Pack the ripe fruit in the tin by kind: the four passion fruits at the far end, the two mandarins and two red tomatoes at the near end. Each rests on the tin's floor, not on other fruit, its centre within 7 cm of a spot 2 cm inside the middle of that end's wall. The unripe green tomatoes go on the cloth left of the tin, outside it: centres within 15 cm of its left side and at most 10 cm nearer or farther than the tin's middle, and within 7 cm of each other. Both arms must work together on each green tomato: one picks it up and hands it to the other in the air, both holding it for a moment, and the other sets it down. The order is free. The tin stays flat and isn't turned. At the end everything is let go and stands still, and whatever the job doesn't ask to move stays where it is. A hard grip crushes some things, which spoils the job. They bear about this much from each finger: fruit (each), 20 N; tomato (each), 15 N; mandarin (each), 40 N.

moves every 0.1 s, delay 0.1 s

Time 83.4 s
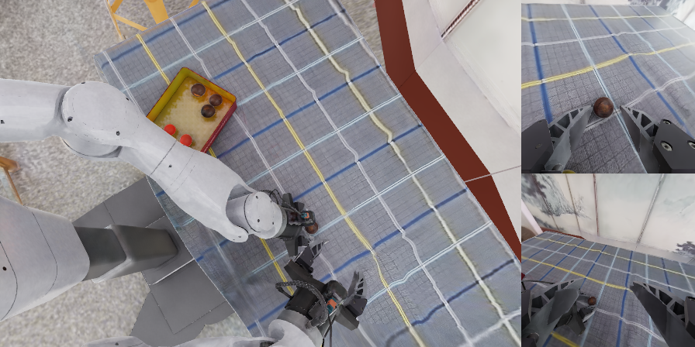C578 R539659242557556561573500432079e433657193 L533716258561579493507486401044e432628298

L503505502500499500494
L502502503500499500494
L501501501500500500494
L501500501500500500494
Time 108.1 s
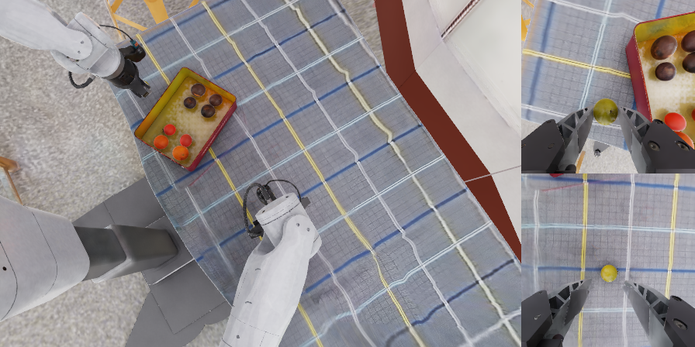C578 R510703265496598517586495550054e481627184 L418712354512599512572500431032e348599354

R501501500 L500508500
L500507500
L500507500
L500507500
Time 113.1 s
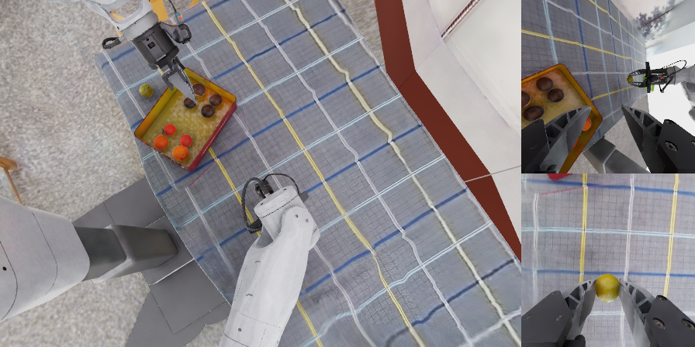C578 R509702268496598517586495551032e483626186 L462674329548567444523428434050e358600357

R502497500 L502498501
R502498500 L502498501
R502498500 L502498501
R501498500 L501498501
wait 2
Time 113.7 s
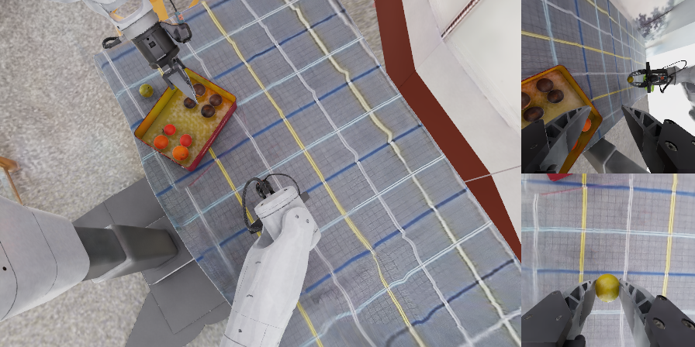C578 R509702268496598517586495551032e483626186 L463674329549567444523428434050e358600357

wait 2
R493492510504500502500 L501501500
R486483520509499504500 L502502499
R482481525512498505500 L502503498
R481484525514498505500 L501503498
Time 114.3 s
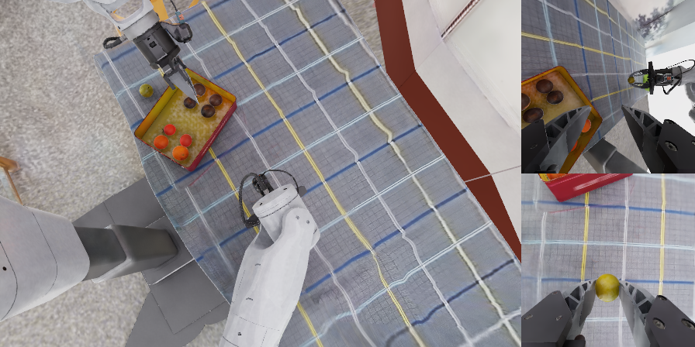C578 R506697273492596525586494551032e482626185 L463674329549567444522429434050e358600357

R485489519511499504500 L500503498
R483492519511498505500 L501505497
R480492525515497507500 L501506496
R484496517510498505500 L500505497
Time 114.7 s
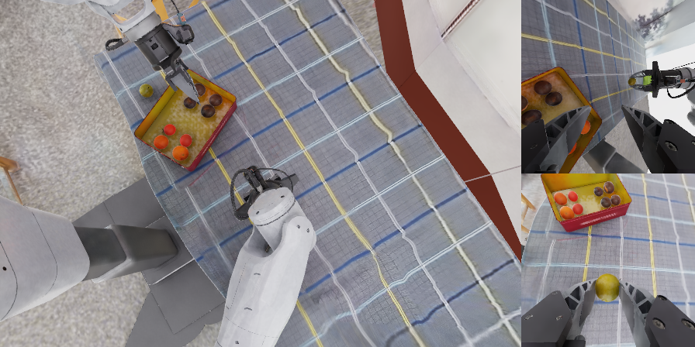C578 R498691284483587546585490552032e479629184 L464674328549567444522429434050e359600357

R484500517510499505500 L500505497
R480498527515498507500 L501506496e506497502
R476501529517498508500 L501508495e508498502
R477503528517498508500 L502507496499501501500
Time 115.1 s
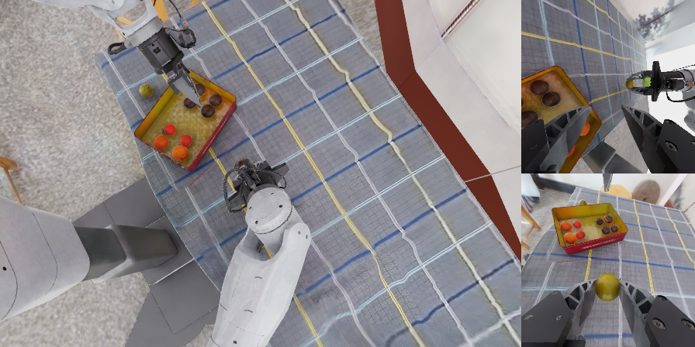C578 R492689293476577559584487552032e476634184 L465676327549567444522428434050e361600357

R476503527516498508500 L503506496
R476503528516498508500 L503507496
R484503518510499505500e486515509 L501506497
R485504516508499505500e486514510 L500506497
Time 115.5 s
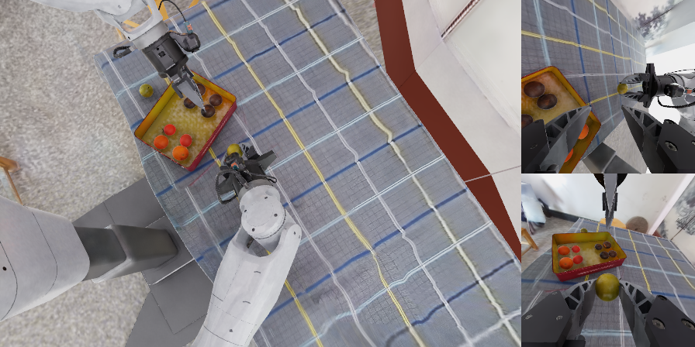C578 R484689304467559574584483551032e470640187 L467677326549566443522428434050e363601358

R484500521510499505500 L500506497
R483502520509499505500 L500506496
R488502513507499504500 L499505498
R491502511505500503500 L499504498
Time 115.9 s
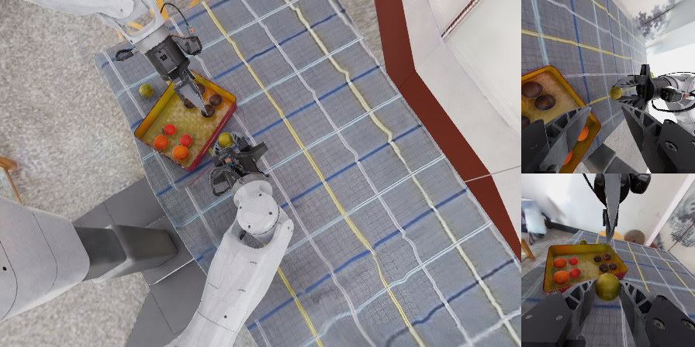C578 R478689311463547580584481551032e466644191 L467678325549567443522428434050e364602358

R491502510503500502500 L499504498
R491501510503499502500 L499504498
R492501508503499502500 L499504498e504496501
R494501506 L499504498e504495501
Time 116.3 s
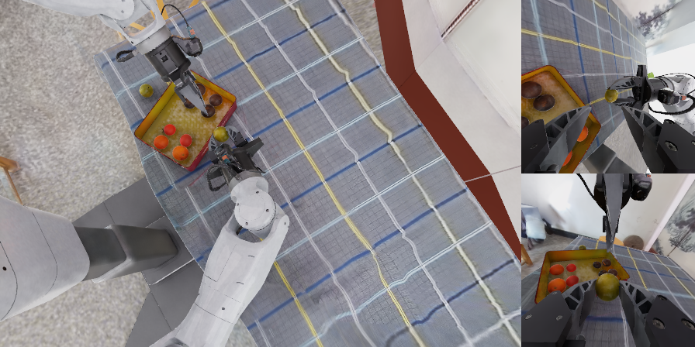C578 R475689315461541582584481550032e464646194 L467679324549566443522428434050e364601358

R494501506502500501500 L500502499
R494502506 L500502499
R493502505502500501500 L500502499
R494502505 L500502499
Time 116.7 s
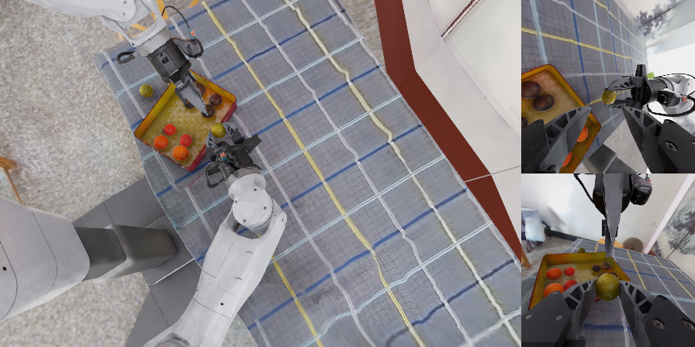C578 R474688318461539583585480549032e463647195 L468679324548567443522428434050e365601358

R496503503 L499502499
R497502501
R498501500
R498501500
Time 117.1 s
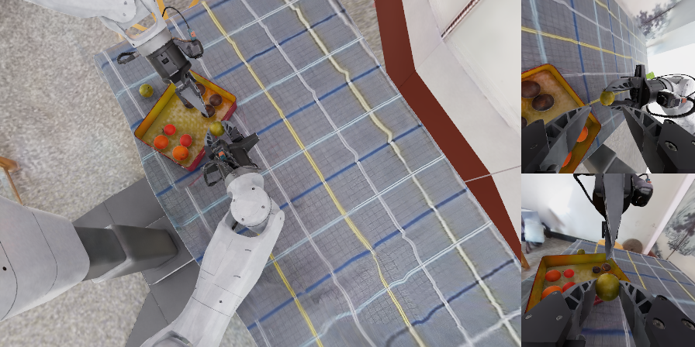C578 R473689318460538584585480549032e463647196 L467680324548567443522428434050e365601358

R498501500
R498502500
R498501500
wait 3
L503505496
L506509492
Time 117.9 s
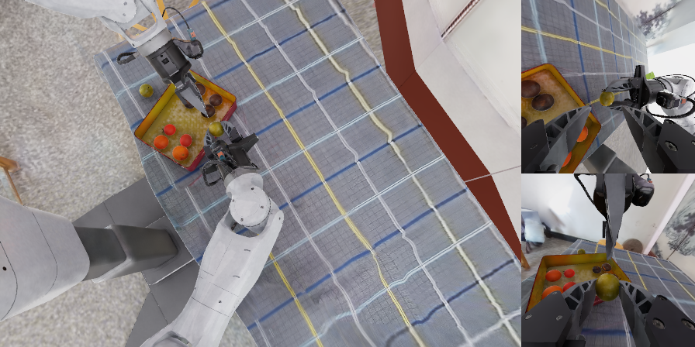C578 R473689318460538584585480549032e463647196 L468680324549567443522428434050e366601358

L508513488
L509514488
L507512489
L505509492
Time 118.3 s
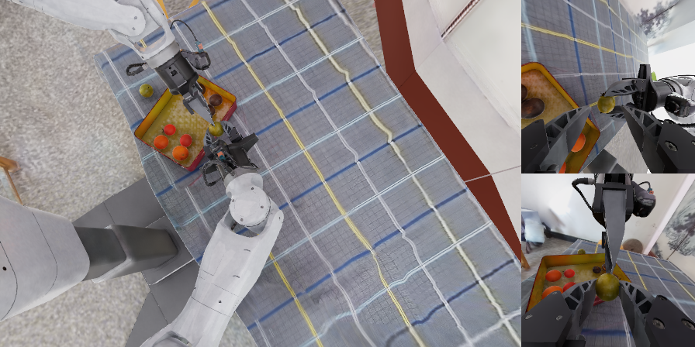C578 R473689318460538584585480549032e463647196 L471685319548567443522428434050e370603358

L505508494
L504507495
L503505496
L503504497
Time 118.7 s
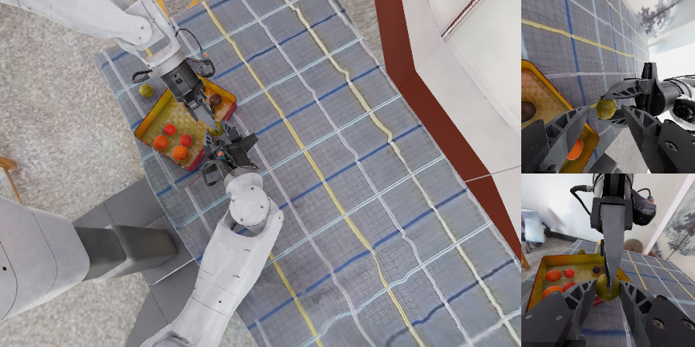C578 R473689318460538584585480549032e463647196 L473688317548567443522428434050e372605357

L503504497500500500495
L503505497500500500495
L502504497500500500495
L501502498500500500495
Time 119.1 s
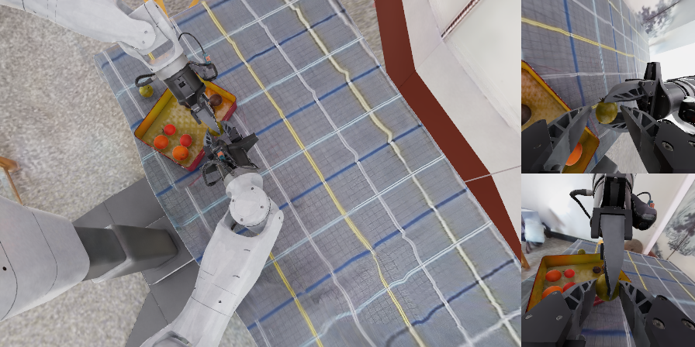C578 R473689318460538584585480549032e463647196 L474690316548567443522428434045e374606357

L501501499500500500495
L501501499500500500495
L500501500500500500495
L500500500501500500495
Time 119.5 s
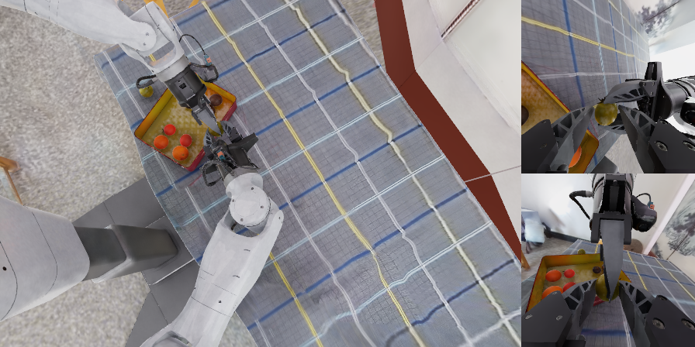C578 R473689318460538584585480549032e463647196 L474690315549566443522428434038e374607357

L500500500501500500495
L500499500500500500495
L500500501500500500495
hold
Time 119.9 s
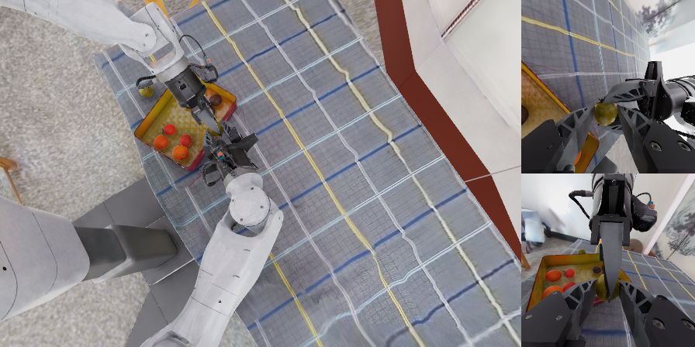C578 R473689318460538583585480549032e463647196 L474690315548567443522428434033e374607357

hold
hold
L500500500500500500495
L500500500500500500495
L500500500500500500495
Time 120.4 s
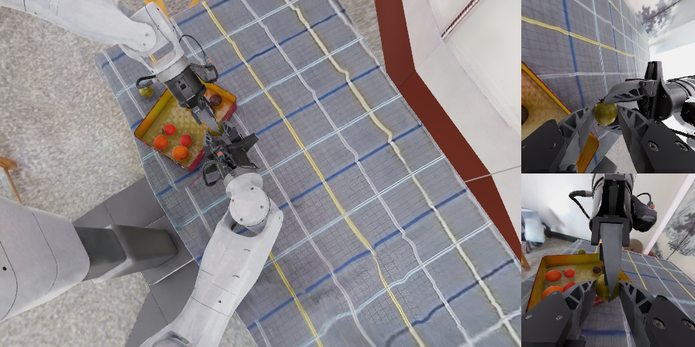C578 R473689318460538584585480549032e463647196 L474690315548567443522428434030e374607357

L500500500500500500495
L500500500500500500495
L500500500500500500508
hold
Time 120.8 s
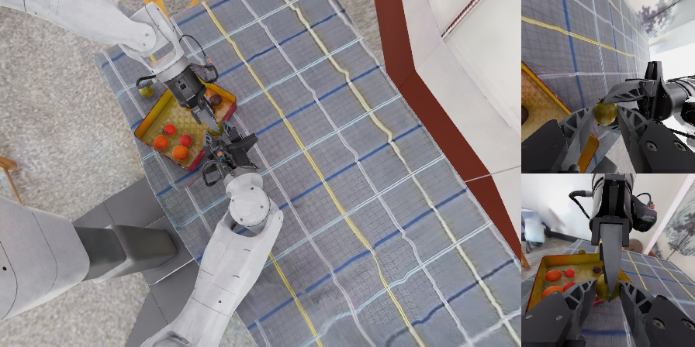C578 R473689318460538584585480549032e463647196 L474690315548567443522428434029e374607357

hold
R501500500501500501522
R501500500501500501522
R501501499500500500512
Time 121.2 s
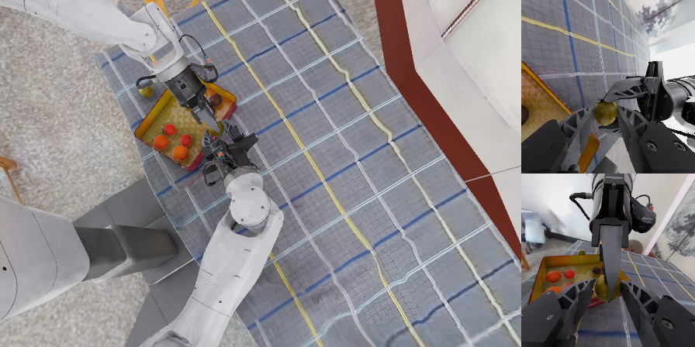C578 R473689318460537584585480549047e463647196 L474690315548567443522428434029e374607357

R500500499
R505496489 L496494505
R510492479 L491488510
R516490472499502500500 L486485517502499501500
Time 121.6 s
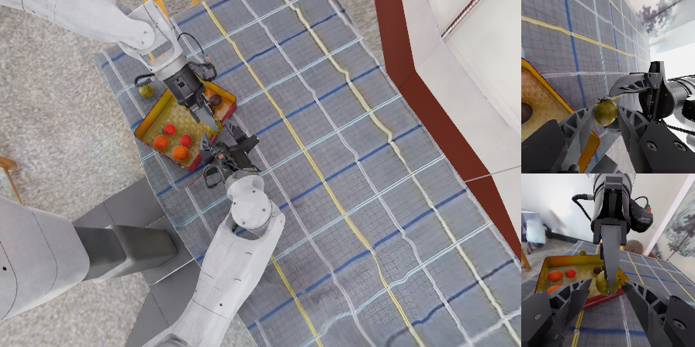C578 R475687315460537584585480549053e463646192 L472688318548567444523428434029e371605357

R516489470498502501500 L483485520503498502500
R513490474498502501500 L485487518503497502500
R514491475498504502509 L483495519505496504500
R515491473497506504509 L478502521508495506500
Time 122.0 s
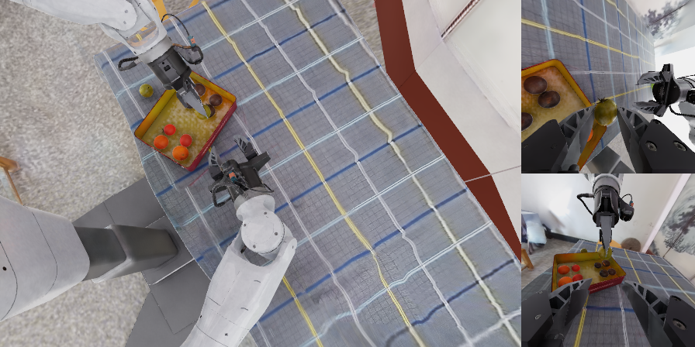C578 R480682304462538584587483547057e464643183 L465685326547573450529434431029e364600358

R517492472496507504505 L477504522508495506500
R517492472496507504508 L478505520508495507500
R518492470495507504507e494494478 L478506521509494508500
R517493473495507503500e494495482 L481505517508495506500
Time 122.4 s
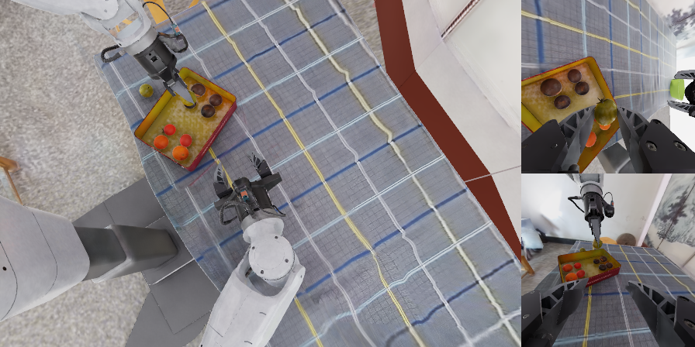C578 R486679294468541585591491539067e463641175 L456687335543582463540446426029e358597357

R517492474496507503507 L481505517508495506500
R519493472496507504507 L479507519509494508500
R517494476497505503500 L483505516507495506500
R512496481498503502500 L482505517508494506500
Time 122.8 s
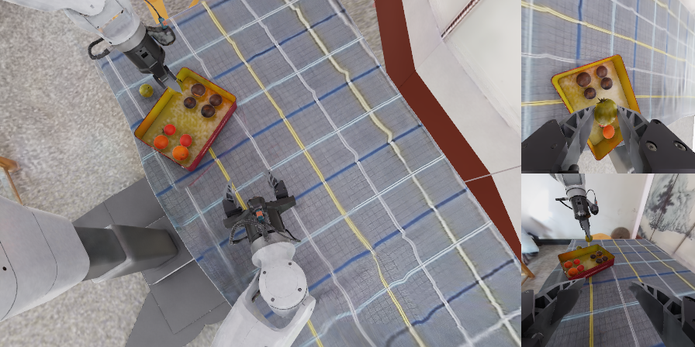C578 R495676282474545585595498530075e462637167 L446691345535591478552462424029e353595356

R510496484498503501500 L478507522510493508500
R508497487 L483505515507495506500
R504499494 L483506515507495506500
L479509520509494508500
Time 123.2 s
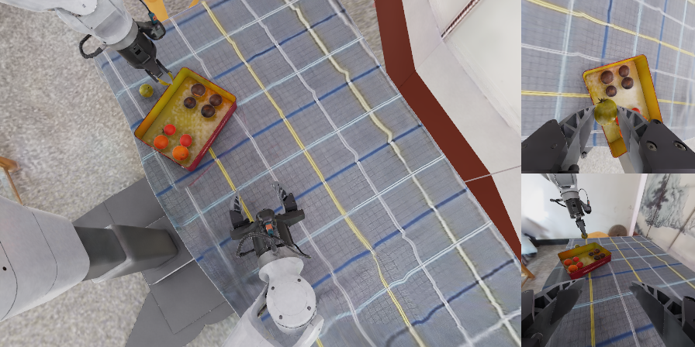C578 R498674278476547585596499527075e462635164 L438693353526596494563478425029e351594356

L481509518507495507500
L482514515506496506500
L479520518507495506500
L478523518508494507500
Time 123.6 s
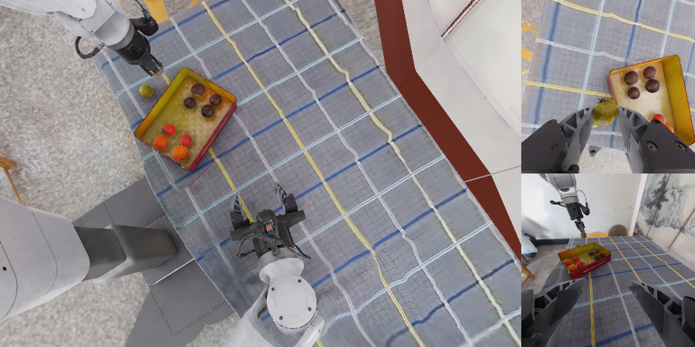C578 R498675278476547585596499527075e462635164 L431698361518598505569491428029e350595355

L487515510504497504500
L494517502501499502500e503510499
L496522502e505512500
L496523501
